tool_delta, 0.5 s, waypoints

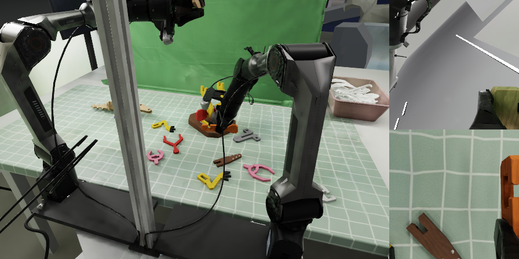R 83 443 706, -27 95 16, 23 -10 97, 8. L 13 81 713, 99 -2 -12, 7 -69 72, 24. Camera 531, 0 54 84, 100 0 0

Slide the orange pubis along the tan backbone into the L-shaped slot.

R519539413464508536492 L497508488495503503476
